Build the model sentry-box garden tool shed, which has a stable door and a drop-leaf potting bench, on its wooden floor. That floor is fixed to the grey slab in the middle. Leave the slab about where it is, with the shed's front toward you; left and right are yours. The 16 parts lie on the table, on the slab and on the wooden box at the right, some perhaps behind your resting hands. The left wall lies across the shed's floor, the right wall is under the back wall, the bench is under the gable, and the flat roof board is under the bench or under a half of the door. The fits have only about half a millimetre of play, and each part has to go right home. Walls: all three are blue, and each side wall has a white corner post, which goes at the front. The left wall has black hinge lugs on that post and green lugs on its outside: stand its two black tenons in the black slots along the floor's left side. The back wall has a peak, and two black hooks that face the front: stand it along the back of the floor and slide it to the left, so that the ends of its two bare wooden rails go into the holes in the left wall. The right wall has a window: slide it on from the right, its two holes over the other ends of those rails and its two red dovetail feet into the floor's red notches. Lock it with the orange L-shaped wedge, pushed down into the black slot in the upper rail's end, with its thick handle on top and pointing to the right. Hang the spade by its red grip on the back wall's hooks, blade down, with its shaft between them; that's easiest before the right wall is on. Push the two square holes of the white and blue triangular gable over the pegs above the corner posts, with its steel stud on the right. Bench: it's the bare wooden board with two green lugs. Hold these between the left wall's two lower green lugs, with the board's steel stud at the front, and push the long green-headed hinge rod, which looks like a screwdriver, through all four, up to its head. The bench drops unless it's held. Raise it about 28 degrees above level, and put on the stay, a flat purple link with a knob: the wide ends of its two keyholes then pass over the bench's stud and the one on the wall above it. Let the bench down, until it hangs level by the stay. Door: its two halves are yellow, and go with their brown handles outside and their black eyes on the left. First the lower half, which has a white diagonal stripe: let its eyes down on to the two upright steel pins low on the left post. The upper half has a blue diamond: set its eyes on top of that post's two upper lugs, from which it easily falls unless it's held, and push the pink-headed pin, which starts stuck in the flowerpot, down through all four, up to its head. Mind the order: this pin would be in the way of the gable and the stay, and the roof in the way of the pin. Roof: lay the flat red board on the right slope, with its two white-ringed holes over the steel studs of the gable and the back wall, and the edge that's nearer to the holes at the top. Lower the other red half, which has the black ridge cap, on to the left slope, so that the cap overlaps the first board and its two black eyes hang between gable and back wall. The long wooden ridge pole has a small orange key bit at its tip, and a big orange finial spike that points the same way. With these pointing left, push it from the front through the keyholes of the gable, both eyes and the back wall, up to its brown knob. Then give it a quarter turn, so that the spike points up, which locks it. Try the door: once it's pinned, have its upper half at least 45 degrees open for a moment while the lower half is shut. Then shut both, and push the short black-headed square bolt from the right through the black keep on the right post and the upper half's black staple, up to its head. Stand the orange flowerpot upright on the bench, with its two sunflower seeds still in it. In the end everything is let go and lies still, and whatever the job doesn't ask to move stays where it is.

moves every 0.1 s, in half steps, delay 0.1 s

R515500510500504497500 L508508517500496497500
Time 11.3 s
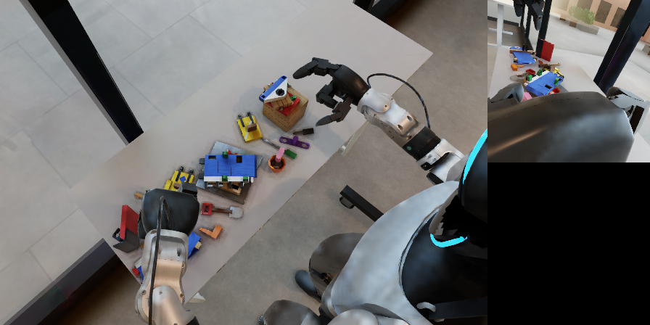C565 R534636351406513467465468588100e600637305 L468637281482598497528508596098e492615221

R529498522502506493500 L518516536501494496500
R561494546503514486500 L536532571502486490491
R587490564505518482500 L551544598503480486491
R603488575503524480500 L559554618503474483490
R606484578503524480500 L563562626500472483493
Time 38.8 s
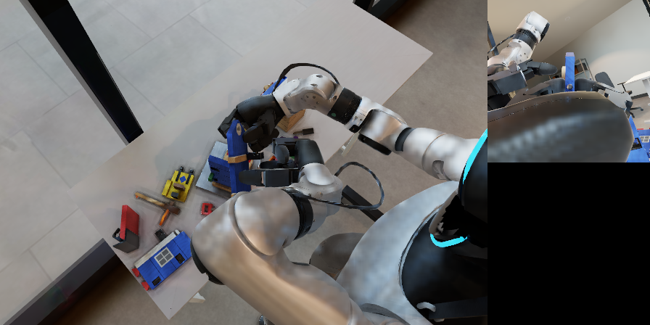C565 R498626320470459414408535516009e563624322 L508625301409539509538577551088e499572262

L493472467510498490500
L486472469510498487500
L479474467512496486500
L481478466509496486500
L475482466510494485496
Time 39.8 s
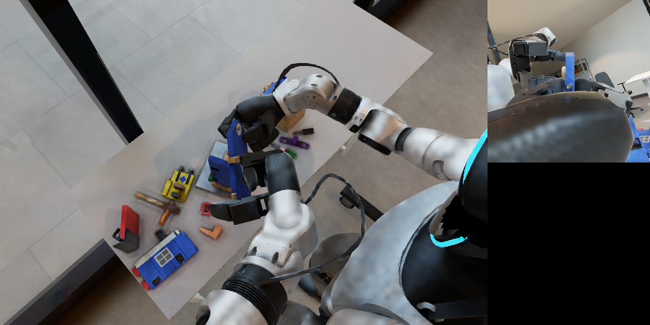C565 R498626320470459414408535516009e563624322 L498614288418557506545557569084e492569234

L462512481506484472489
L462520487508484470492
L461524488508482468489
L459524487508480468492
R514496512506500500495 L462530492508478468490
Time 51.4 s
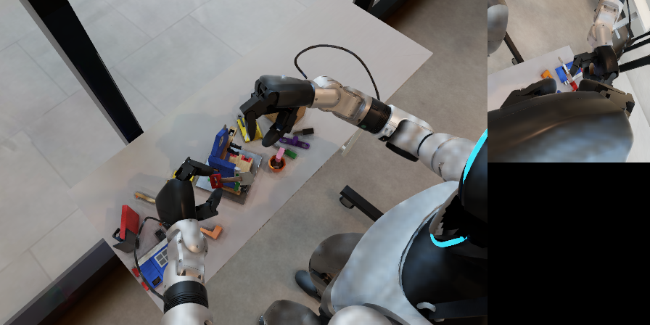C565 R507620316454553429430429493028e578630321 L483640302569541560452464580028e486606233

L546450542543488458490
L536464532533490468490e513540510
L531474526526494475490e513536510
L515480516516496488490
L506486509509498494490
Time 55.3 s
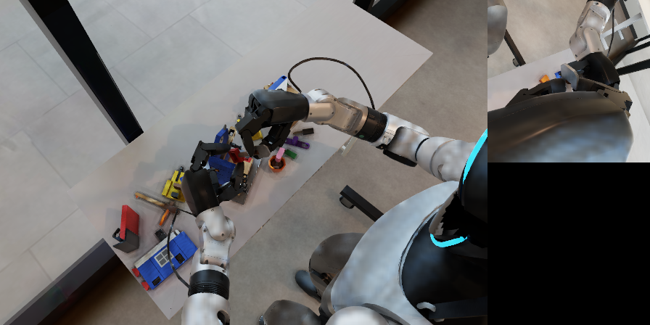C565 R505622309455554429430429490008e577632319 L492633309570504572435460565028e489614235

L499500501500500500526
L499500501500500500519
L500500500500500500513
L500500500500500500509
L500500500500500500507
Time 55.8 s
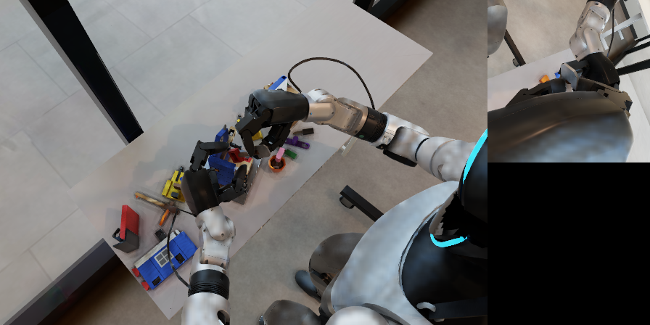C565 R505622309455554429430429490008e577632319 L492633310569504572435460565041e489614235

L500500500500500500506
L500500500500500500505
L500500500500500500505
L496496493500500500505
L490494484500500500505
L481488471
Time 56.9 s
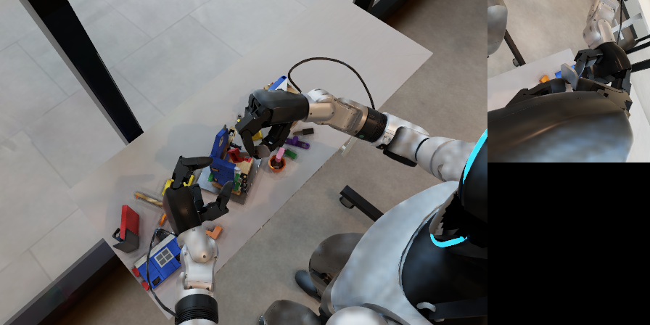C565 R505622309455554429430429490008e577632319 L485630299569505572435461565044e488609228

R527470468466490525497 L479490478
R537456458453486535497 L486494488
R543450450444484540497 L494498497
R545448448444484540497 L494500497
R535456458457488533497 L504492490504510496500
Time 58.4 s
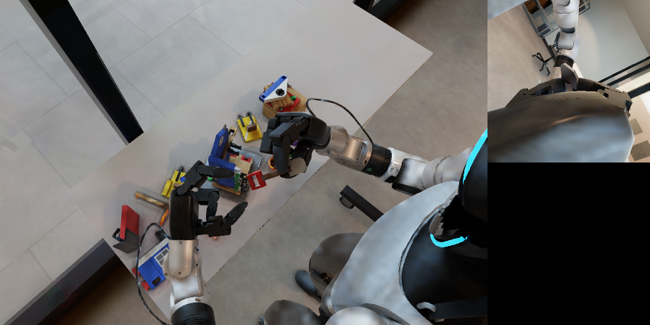C565 R516611297457498410457412522008e582641306 L493620290592474530461458582044e489611226

hold
hold
L507500502499500501500
L514502506
L527504510497502503500
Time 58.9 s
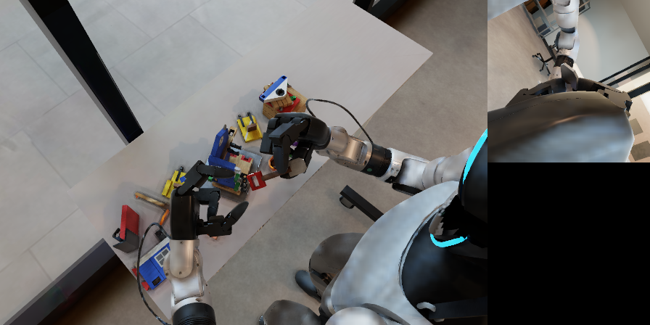C565 R516612297457498410457412522008e582641306 L494619290591473530461458582044e489611226

L538506516496504504500
L537504515
L532506513
L518506507499502501481
L511504506499502501481
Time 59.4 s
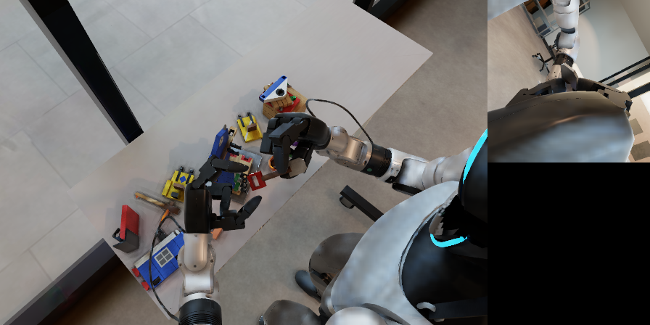C565 R516612297457498410457412522008e582641306 L499619293592474530461458582043e489611226

L506502503499502501488
L504502501499502501494
L506502500
L506502500
L504502501
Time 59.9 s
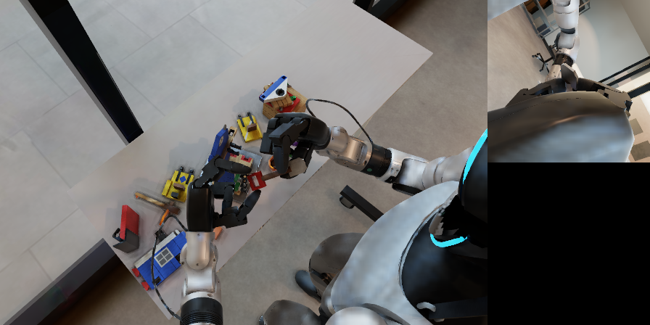C565 R516612297457498410457412522008e582641306 L500620293592474530462458582030e489611227

hold
L500500500500500500479
L500500500500500500479
L500500500500500500486
L500500500500500500486
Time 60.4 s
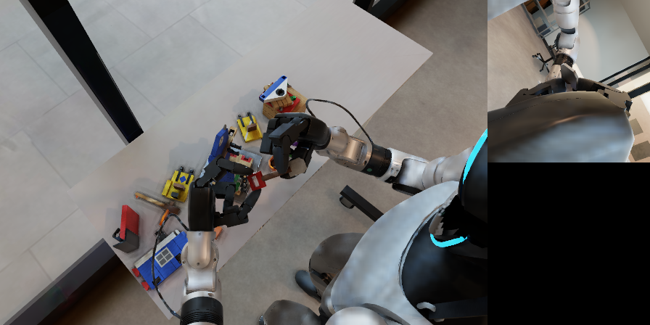C565 R516612297457498410457412522008e582641306 L501620293592475529462458583025e489611227

L500500500500500500486
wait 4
R499500501500500500531
R499500501500500500531
R500500500500500500521
R500498500500500500514
R500498500500500500510
R500498500500500500507
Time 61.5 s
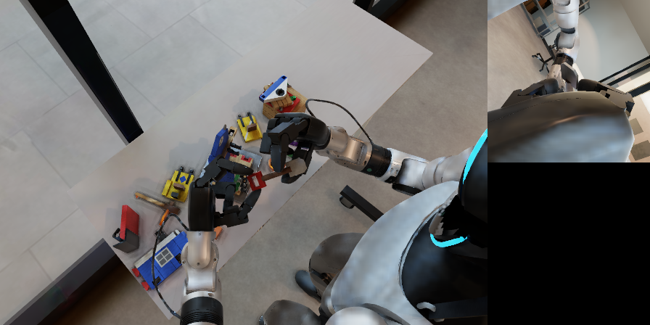C565 R516612297457498410457413522025e582641306 L501620293592475529462458583025e489611227

R500498500500500500506
R500498500500500500505
R500500500500500500505
hold
R503500509
R505500514
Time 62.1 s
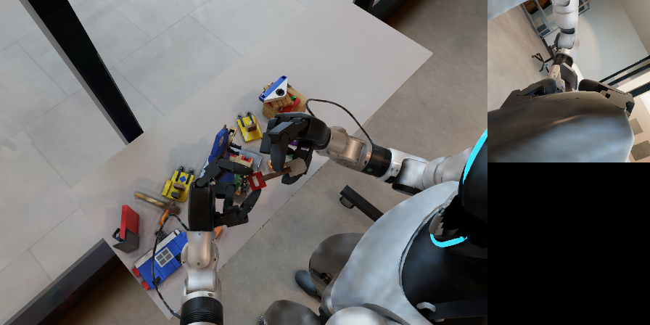C565 R516611297457498410457413523028e582640307 L501620293592475529462458583025e489611227

R512500536501502499500
R518500550501502496500
R523502578499514484500
R525504598496524476500
R532508619495536463500
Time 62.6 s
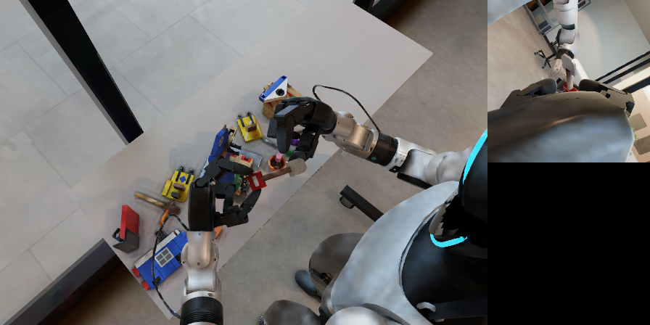C565 R519612304456500410454414523028e585638310 L501620293592475529462458583025e489611227

R539512629495542457500
R551514634495548455500
R561514633497548456500
R573514630498548458500
R578514627499548462500
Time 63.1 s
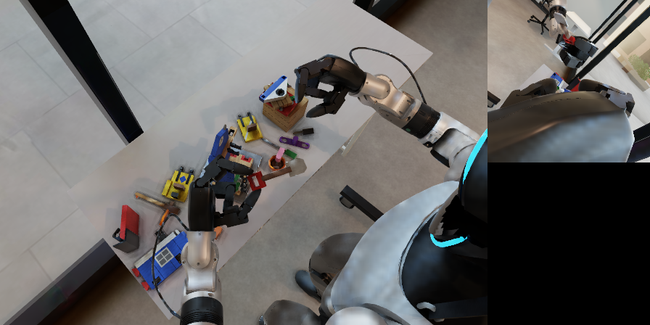C565 R530616333432520429437436543028e600628316 L501620293592475529462458583025e489611227

R583516623501548463500
R586516615501546466500
R571510590503538475500
R555506569503528483500
R532500539504516490500
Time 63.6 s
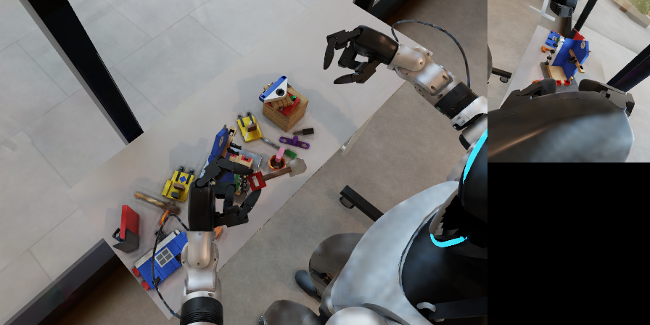C565 R544621354422538451438452562028e608620317 L501620293592475529462458583025e489611227

R519498523503510494500
R513496513503506497500
R508494511503504497500
R508496511504504499500
R508496511504504499500
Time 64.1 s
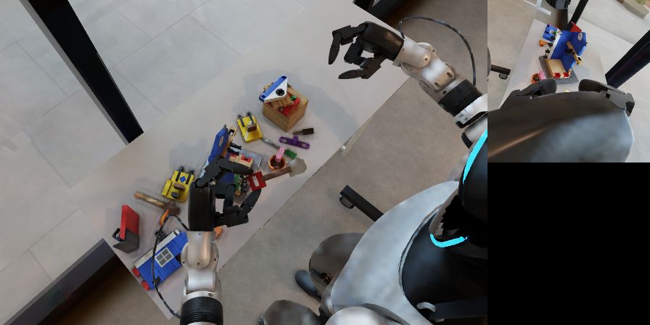C565 R547621357421540454439454565028e609619317 L501620293592475529462458583025e489611227

R507496507
R504496504
hold
hold
hold
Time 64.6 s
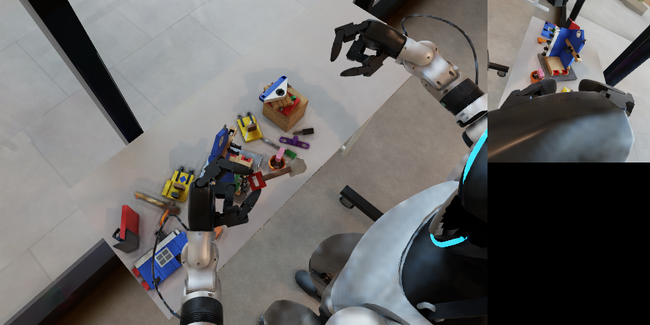C565 R548621358420541456440453565028e609619317 L501620293592475529462458583025e489611227

L503502503499502504490e500500503
L514506509496510513490e497498511
L529512516492522527490e494494523
L541520522488532542490e491490534
L545534526482540556490e491486542
L539544529478540569490e491480551
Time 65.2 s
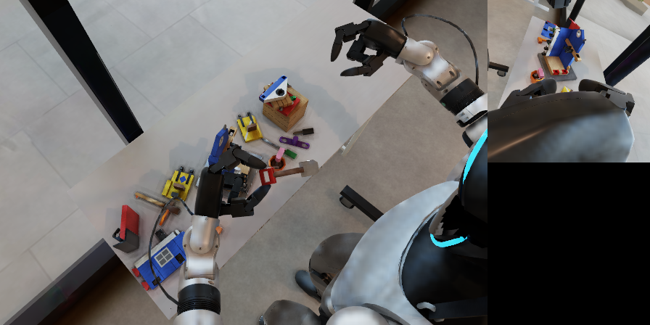C565 R548621358420541456440453565028e609619317 L505620296597488519478457587025e488610230

L522550531476536579490e492474555
L505550534474530586490e495468558
L485548537473522590490e499464557
L467538540474512589490e502462554
L453524543479504585490e505462551
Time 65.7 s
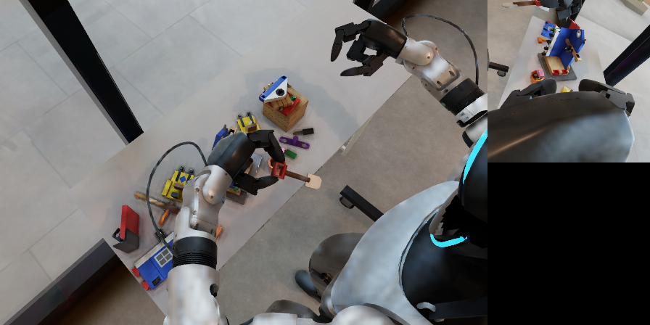C565 R548621358420541456440453565028e609619317 L511628305585551485530478593025e486603244

L444508543485498576490e508462545
L447496540490494565490e508466537
L453490532495490549490e508472526
L467490521498492532490e504482516
L480494511500494517490e501492507
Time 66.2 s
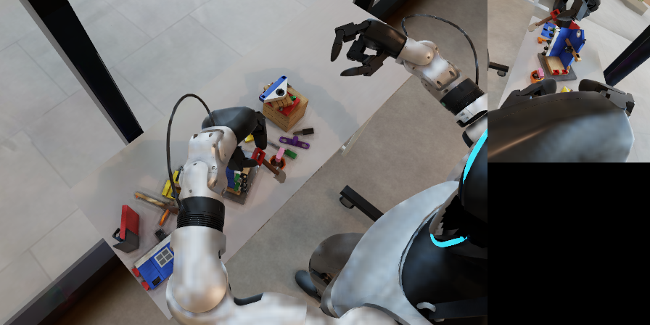C565 R548621358420541456440453565028e609619317 L503628313550584478536503593025e488596253

L489496505500498506490
L494494506
L497494506
L497494503
L497494503
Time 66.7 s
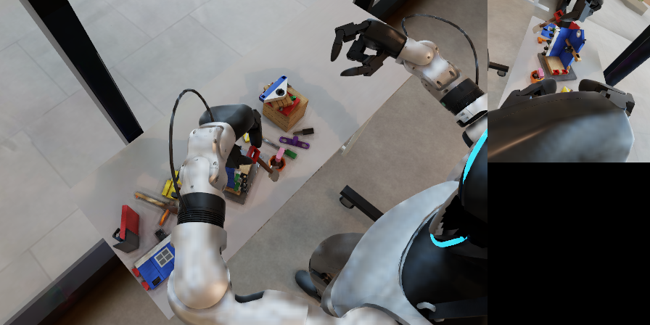C565 R548621358420541456440453565028e609619317 L501628314547585478534506594025e488595254

L499494501
L499496501
hold
hold
L497512511507500524490
L497526520513502545490
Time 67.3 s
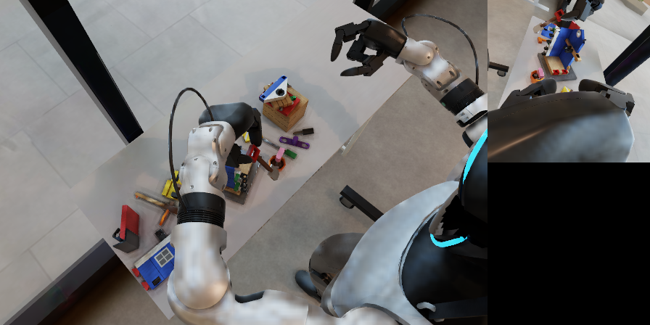C565 R548621358420541456440453565028e609619317 L501628314547586478534505594025e488595254

L498540524517504558490
L500544525520504558490
L498544527524504557490
L495544527527502557490
L494540523525502549490
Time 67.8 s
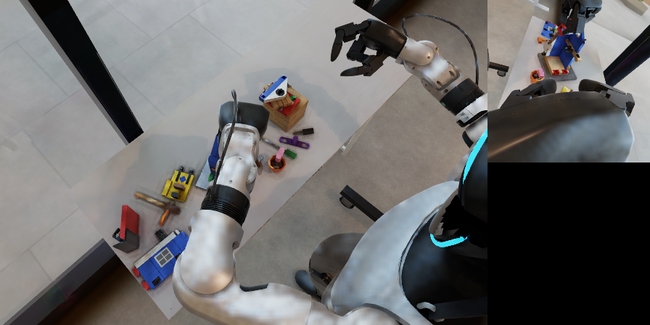C565 R548621358420541456440453565028e609619317 L502634319512599490534505594025e489595257

L495538518522502540490
L490530513518502530490
L494524511514502523490
L493516507508502514490
L493512504504500510490
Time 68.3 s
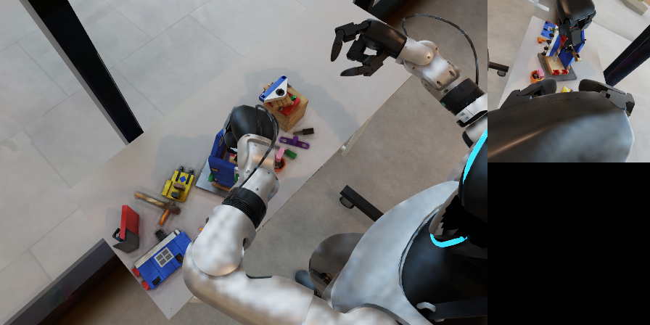C565 R548621358420541456440453565028e609619317 L502640323483598506535500594025e491599260

L494508500
L499508499
L501508499
L501508499
L501508499
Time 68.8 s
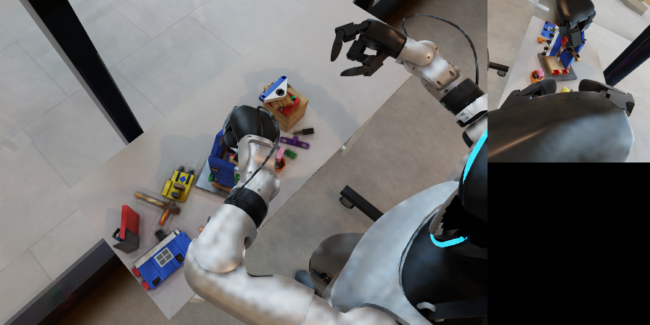C565 R548621358420541456440453565028e609619317 L501641323481598508535499594025e492599261

L500506497
hold
hold
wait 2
L499498501503504500490
L494498503506506500490
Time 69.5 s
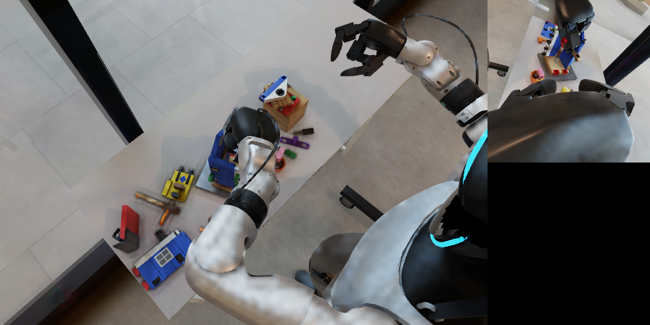C565 R548621358420541456440453565028e609619317 L501641323480598508535500594025e492600261

L493498504506504500490
L489498505
L487498504
L489498503
L490498504
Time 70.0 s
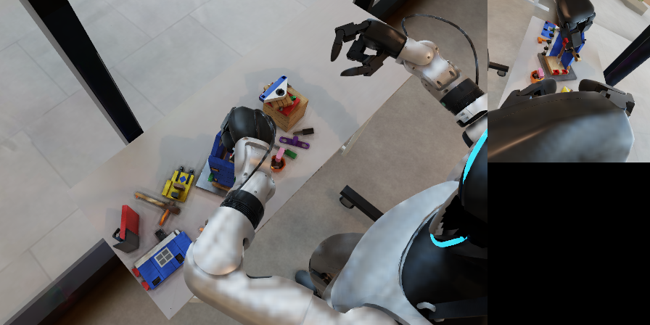C565 R548621358420541456440453565028e609619317 L500641324480597511537497593025e491600260

L490498504
L487498504
L486498505
L489498505
L491504503
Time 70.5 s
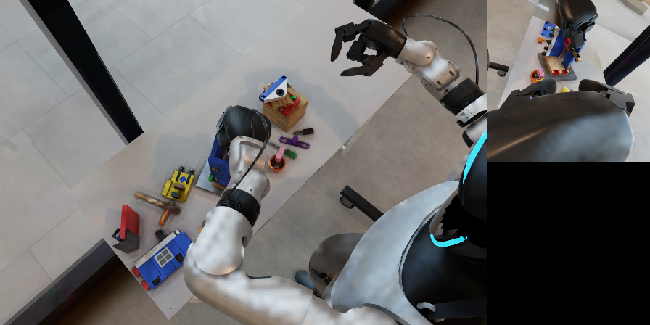C565 R548621358420541456440453565028e609619317 L497642325479597511538498593025e491600260

L497510500
L500514500
L500514500
L500508500
hold
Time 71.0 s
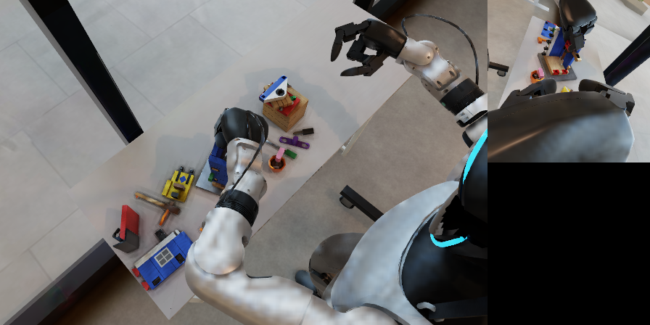C565 R548621358420541456440453565028e609619317 L496643325480597512537496593025e491601260

hold
hold
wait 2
L501502499497500500528
L501502499497500500528
L500502497497500500520
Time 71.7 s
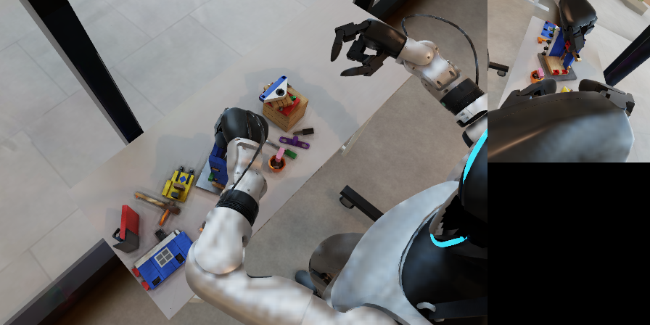C565 R548621358420541456440453565028e609619317 L497644325480597511537497593029e492601260

L499496501501500499514
L499496501501500499510
L499496501500500500507
L497496503500498500506
L496496501500498500505
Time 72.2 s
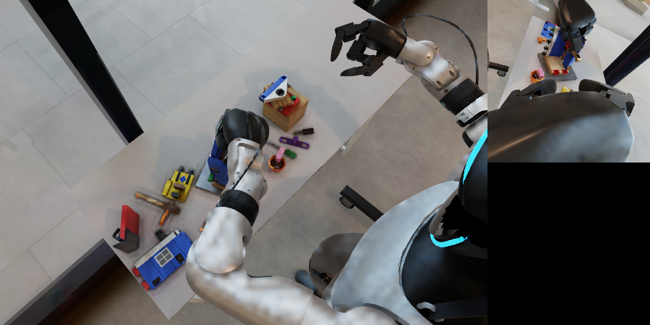C565 R548621358420541456440453565028e609619317 L497644325480597510538498593041e492601260

L499496501500500500505
R495500489513494499516 L501490501500500500505
R491498476525488500516 L500482500500500500505
R478496449557472504534 L499464499
R472496427578460506530 L500450497
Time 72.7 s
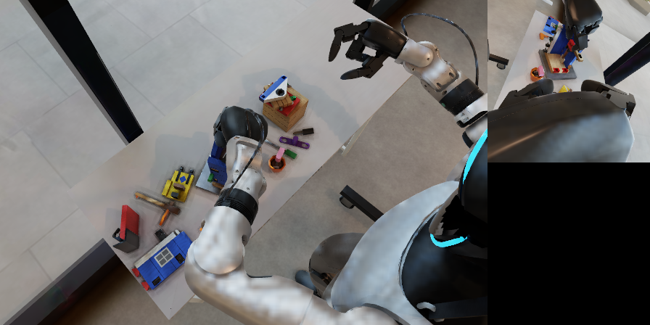C565 R547620356422546457438446557038e609619317 L496642325480597510537498593042e491599260

R465496412596450507537 L496432487503494494500
R462496403603448506529 L492424477503488489500
R461498399606446506533 L478414457505478482512
R462498400606446506526 L463406441506466477512
R462496403606446506523 L453420420506456472525
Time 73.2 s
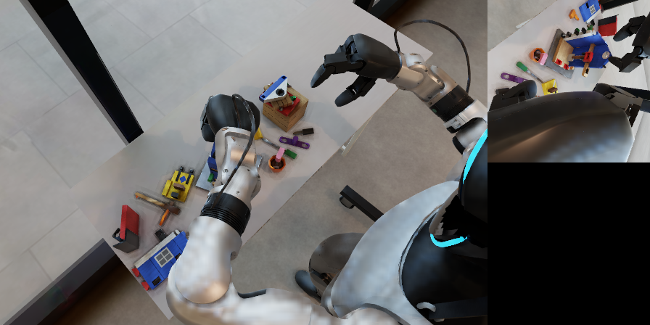C565 R539619336432568474433427484076e606623317 L491626319484598510526494596045e488591252

R463500402607446505517 L449434410506450469522
R466502405602450505512 L435474398505440473530
R469502410599452505509 L437512400502440473525
R476504432575462503507 L437558406499442479526
R483506447552472499505 L435580413499444484520
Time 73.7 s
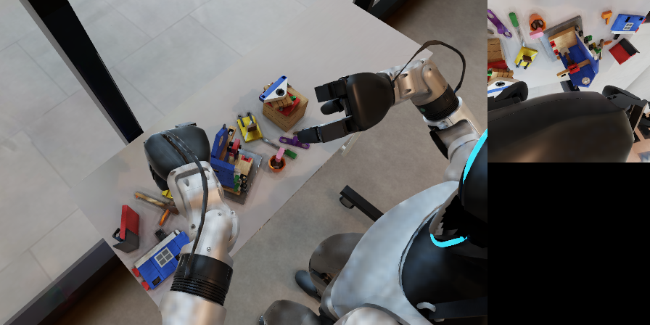C565 R532618317432573506457466416091e598626320 L475619297500600509480491598072e486588233

R492510469523484498505 L445604426497452491514
R496508482507492499500 L446612430496456496510
R497506491 L450624437493460498507
R497504491 L453628443493464498506
R497504491 L460628450494470500505
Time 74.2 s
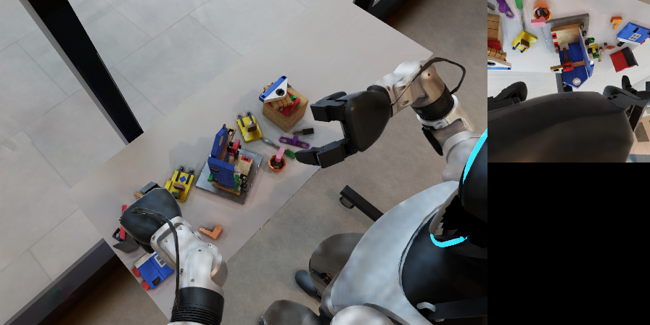C565 R531619312431571513464482408092e595625322 L464643281505600507447496585084e486597227

R499504493 L458624451493472501505
R499502496 L469596466494480503500
L475568471494486503500
L489536483496494501500
L496518487
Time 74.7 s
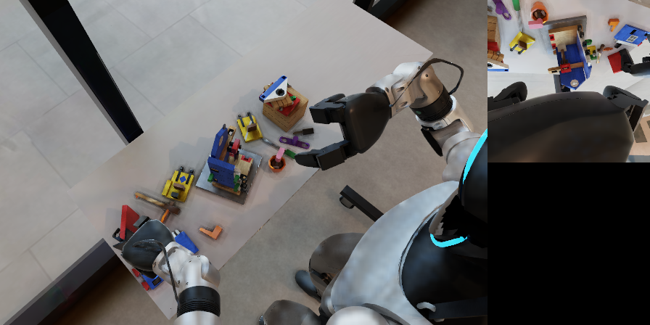C565 R531620312431572512465481408092e594626322 L457664274504600504434499575086e488610230

L500508492
L504508493
L504508493
L504508493
L502508493
L501504496
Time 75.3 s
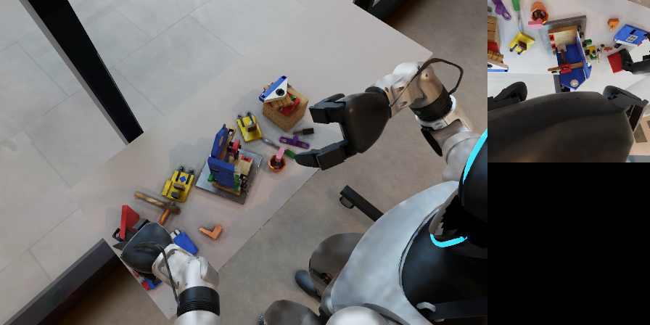C565 R531620312431572511465481408092e594626322 L457665273503600504433500574086e488610230

hold
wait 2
L497512497
L493522496
L490534493
L489536494
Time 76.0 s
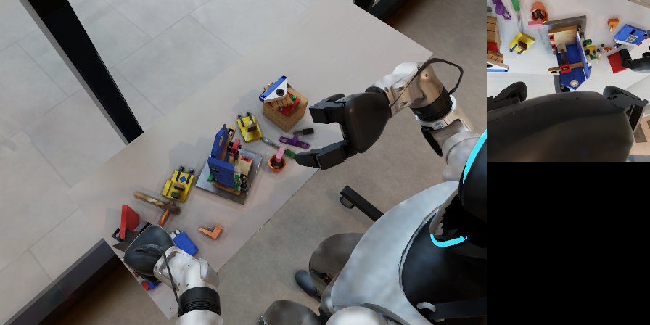C565 R531620312431572511465481408093e594626322 L457668272504600503433500574086e488612231

L490526493
L493518496
L493514496
L497510500499500501479
L496506499499500501479
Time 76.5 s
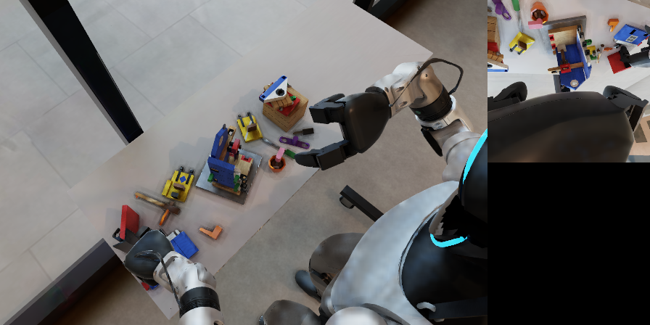C565 R531620312431572511465481408093e594626322 L456673271504600503433500574085e490615232

L499502499500500500460
L499500499500502500469
L501500501500502500480
L500500500500500500480
L499500499500500500480
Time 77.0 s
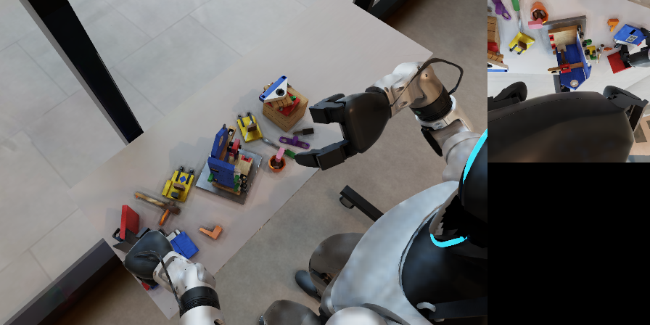C565 R531620312431572511465481408093e594626322 L455674271503600503433500574066e490616232

L499496499
L500490500
L500478500
L500466500
L500474503
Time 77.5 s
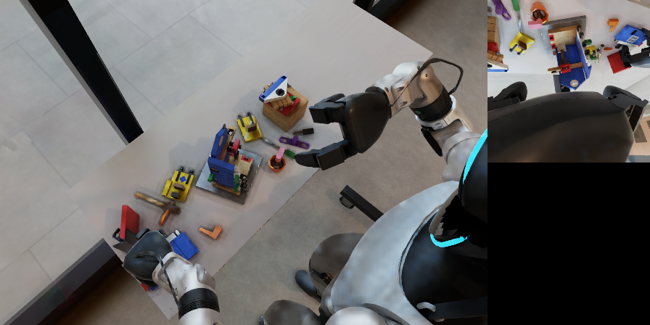C565 R531620312431572511465481408093e594626322 L455672271504600503433500574066e489615231

L500486503
L499494504
L497494503
L497494503
L497494503
L497496503
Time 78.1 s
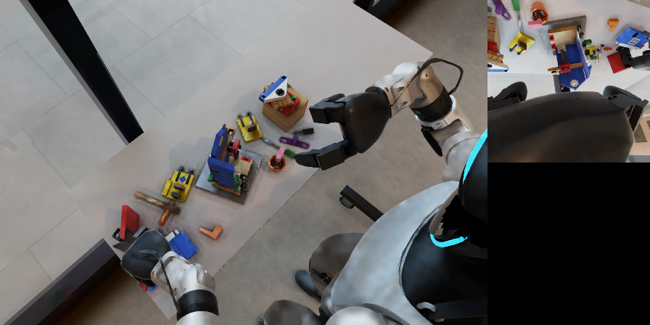C565 R531620312431572511465481408093e594626322 L455670271503600503433500575066e489613230

L497496503
hold
hold
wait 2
R508484500500500497500 L503492500
R517470500 L504484501500502500490
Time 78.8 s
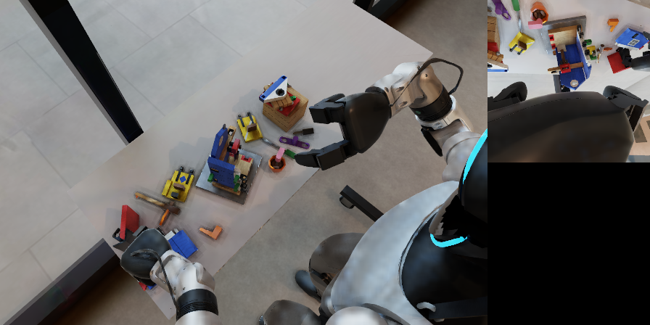C565 R531619312432572511465481408093e595624322 L455669271503600503433500574066e488612230

R520436489497494491500 L525462512499514493490
R520408478495490486500 L542446521500524486490
R488418450493486479500 L567424529499538479490
R456444426486486474500 L590418541498548472490
R425496420483488474500 L608412551498558466490
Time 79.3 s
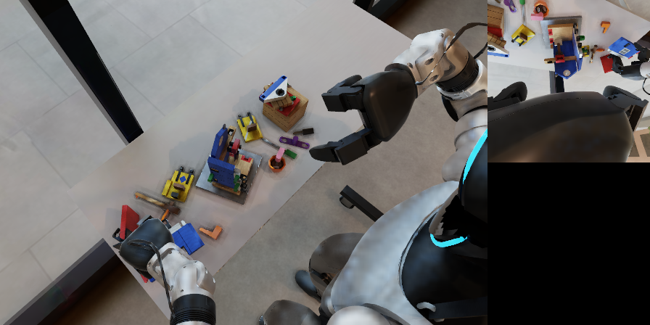C565 R532603306436577509471487405093e594608329 L461657275512599502444505583066e487604227

R414538425486492471500 L611412549496558465490
R429550449492498480500 L610410544496558465490
R447540476500506489500 L608406546498556463490
R472524500503508494500 L605404546499556465490
R484508504503506500500 L604404544499556465490
